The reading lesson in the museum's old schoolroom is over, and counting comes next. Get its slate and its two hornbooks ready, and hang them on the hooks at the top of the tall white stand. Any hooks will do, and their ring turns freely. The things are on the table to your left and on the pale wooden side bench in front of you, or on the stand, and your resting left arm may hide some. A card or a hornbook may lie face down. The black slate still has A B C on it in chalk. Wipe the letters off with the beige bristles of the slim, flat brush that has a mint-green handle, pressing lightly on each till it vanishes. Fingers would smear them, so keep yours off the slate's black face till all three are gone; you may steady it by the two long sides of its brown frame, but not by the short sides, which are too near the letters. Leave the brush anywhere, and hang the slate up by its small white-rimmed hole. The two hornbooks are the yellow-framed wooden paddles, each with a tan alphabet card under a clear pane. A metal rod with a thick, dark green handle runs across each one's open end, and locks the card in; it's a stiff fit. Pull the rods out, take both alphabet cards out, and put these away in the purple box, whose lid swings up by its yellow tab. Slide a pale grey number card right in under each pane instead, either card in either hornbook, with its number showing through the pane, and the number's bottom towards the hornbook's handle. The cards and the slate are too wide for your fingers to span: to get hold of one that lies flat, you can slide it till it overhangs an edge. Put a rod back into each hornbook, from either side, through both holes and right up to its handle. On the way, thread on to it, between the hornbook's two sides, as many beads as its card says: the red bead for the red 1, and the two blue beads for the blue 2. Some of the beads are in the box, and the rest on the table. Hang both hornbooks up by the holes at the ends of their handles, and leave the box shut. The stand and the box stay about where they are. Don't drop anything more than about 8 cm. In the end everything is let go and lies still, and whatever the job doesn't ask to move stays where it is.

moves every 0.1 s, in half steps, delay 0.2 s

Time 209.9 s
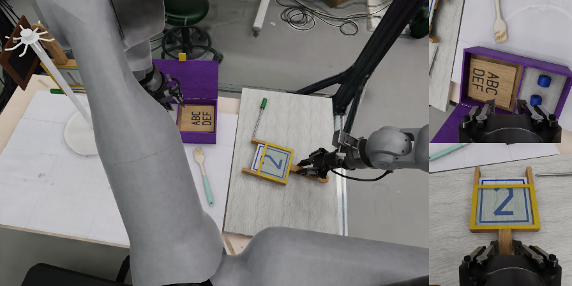C562 R562710339451586514530502595022e655583292 L470685381525594522405528488036e469540314

L474504517497500514500
L478504511496500509500
L474504511497500512500e495508507
L477504514497500512500e493508506
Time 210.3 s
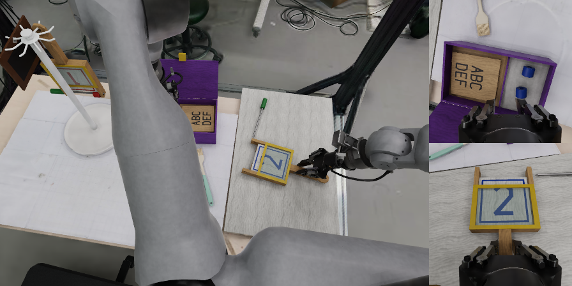C562 R562711339451586514530501595022e655583292 L464686385513597518402516488036e475543317

L487502512497502507500
L487502510497502507500
L488504508497500507500
L488504508500500506500e492506503
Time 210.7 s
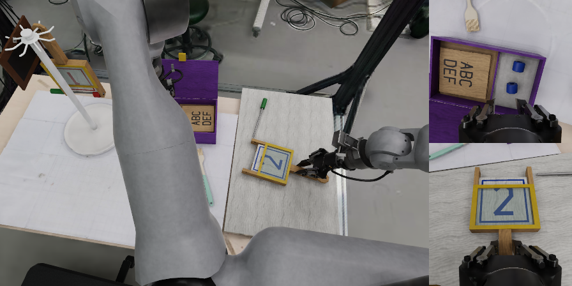C562 R562711339451586514530501595022e655583292 L460687387506599516401508488036e475544318

L489502506500502506500e487504501
L491502507498502506500
L495500507
L497500503
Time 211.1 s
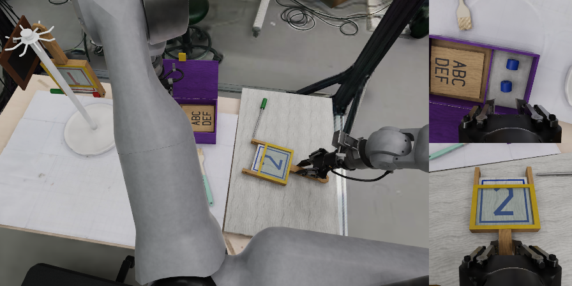C562 R562711339451586514530501595022e655583292 L457687388502599514401503488036e474545319

hold
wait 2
L499524491
L500542483
L504548474498502499500
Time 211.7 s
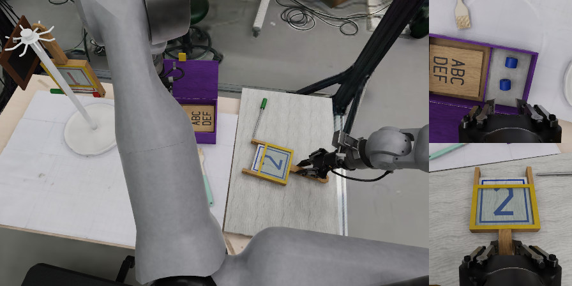C562 R562711339451586514530501595022e655583292 L457688389500599514401502488036e475546320

L503530482
L501524492e483512504
L501526498e481516505
L500526500
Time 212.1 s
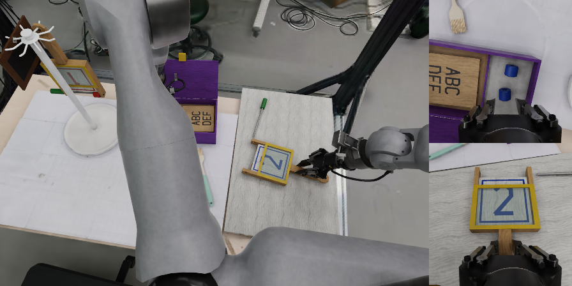C562 R562711339451586514530501595022e655583292 L457695386500599514401502489036e474549322

L501514503
L499510502
L499512504
L499514502
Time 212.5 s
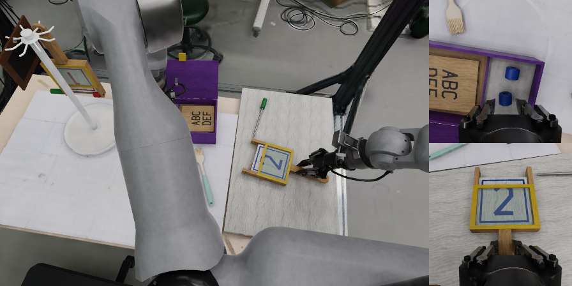C562 R562711339451586514530501595022e655583292 L457699386501599514401502489036e472552323

L499514502
L501514503
L499510502
L499504502500500500465
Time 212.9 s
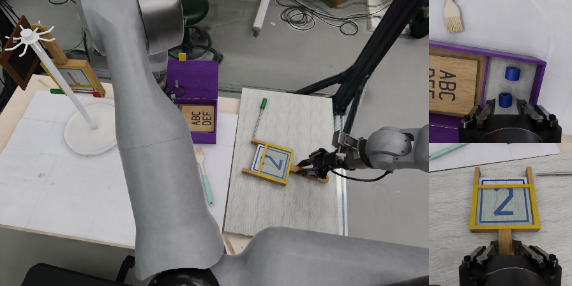C562 R562711339451586514530501595022e655583292 L457701386501599514401502490036e472553324

L499502502500500500465
L500502500500500500478e490500498
L500502500500500500477e490500498
L502502501501500498477
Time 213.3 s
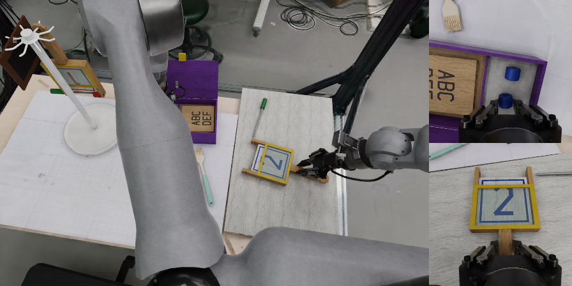C562 R562711339451586514530501595022e655583292 L457702386500599514401502490024e472554324

hold
hold
hold
hold
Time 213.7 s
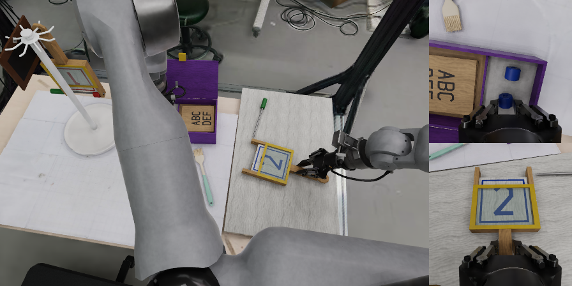C562 R562711339451586514530501595022e655583292 L457702386501599514401502490024e471553323

L505462493
L508422486
L527432476502506501490
L548466465502510501490
L543490461498508499490
L548494467500510500490
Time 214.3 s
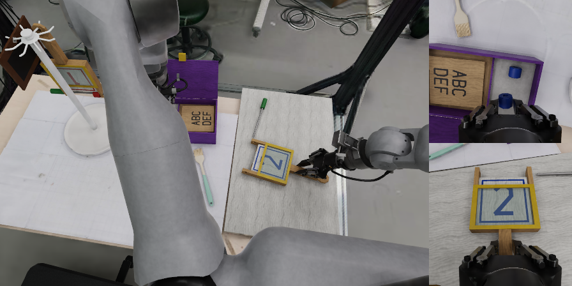C562 R562711339451586514530501595022e655583292 L461691383501599515400502492024e472545318

L555498466500512500490
L567500458498512499490e500480485
L541500473500506500490e482488486
L547500474501508498490
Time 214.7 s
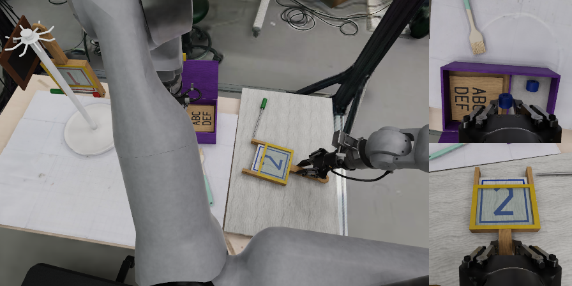C562 R562711339451586514530501595022e655583292 L471690376502599514400502500024e476540316

L554500468500512500490
L567500458498514499490
L541498473500508500490e483494489
L541498473500506500490e476496490
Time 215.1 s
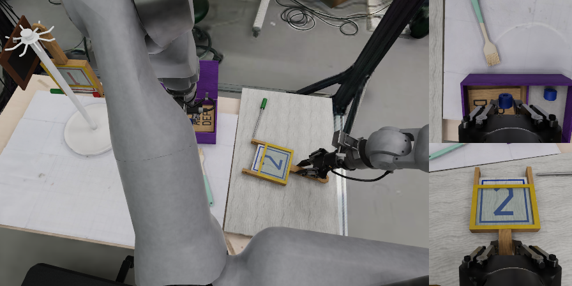C562 R562711339451586514530501595022e655583292 L481691370503599514400502506024e476538313

L556500467501510498490
L571500457499514497490
L542500471499508497490
L540498475501506498490e483500495
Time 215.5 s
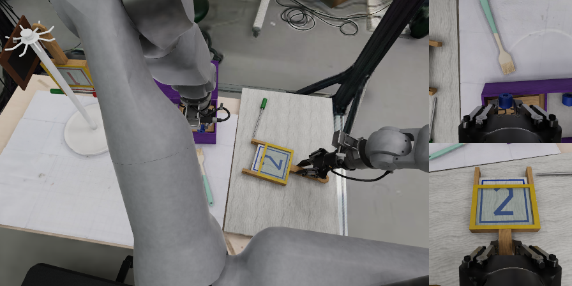C562 R562711339451586514530501595022e655583292 L491691364503599514401502513024e475536312

L552498467500510500490e484500498
L571500457499514497490
L545500475501508498490
L541500473500508500490
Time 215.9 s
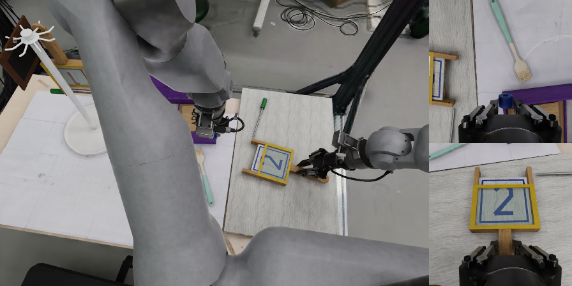C562 R562711339451586514530501595022e655583292 L501691357505599513402502519024e475536311

L552500467500510500490e492506503
L567500458500512500490e489510506
L544502470499508497490
L542512470499508497490
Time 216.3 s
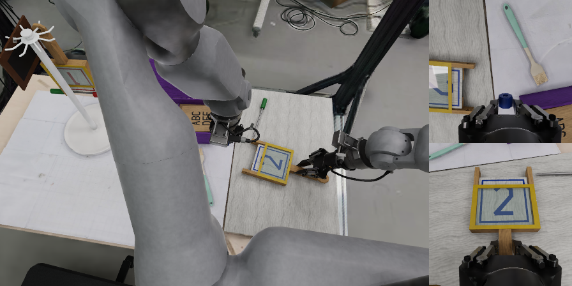C562 R562711339451586514530501595022e655583292 L510691352505599514403501526024e477536312

L550522466500510500490
L559528455497512501490e507534531
L538546470498508499490e490552541
L525558482
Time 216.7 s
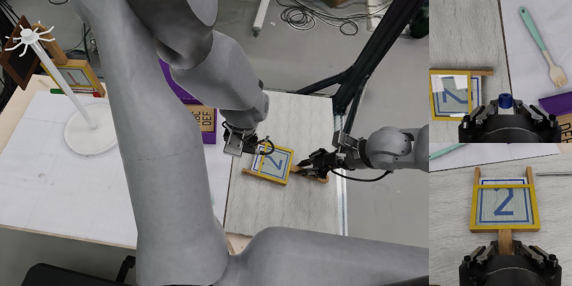C562 R562711339451586514530501595022e655583292 L520693346506599514405501532024e479539315

L508556490
L507544494e490548530
L503528497e477540521
L505522498
